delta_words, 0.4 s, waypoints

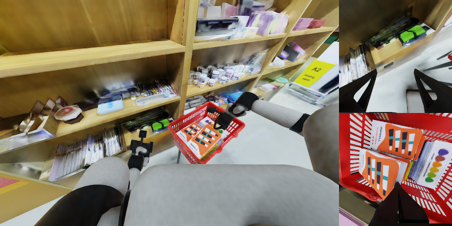R 280 510 364, -29 96 0, 62 19 76, 0. L -185 633 335, -12 64 76, 98 20 -1, 89. Base. Camera 138, 0 72 70, 100 0 0

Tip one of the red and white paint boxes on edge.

R left 26 up 48 near 18 tipaway 6 ccw 14 tipright 4 L right 0 tipaway 0 B500500500
